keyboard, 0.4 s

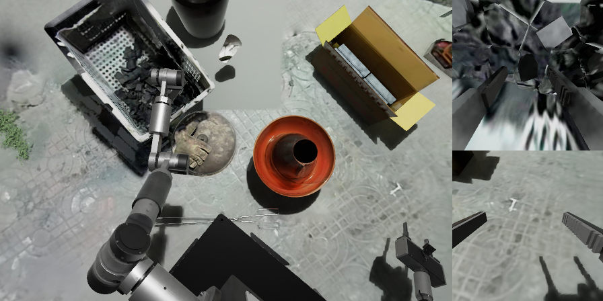R 729 1043 -200, 45 69 56, 77 1 -63, 92. L -216 1132 347, 2 100 4, 57 -5 82, 51. Base. Camera 1238, 0 99 12, 100 0 0

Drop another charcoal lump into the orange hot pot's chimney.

L> d1 f18 x40
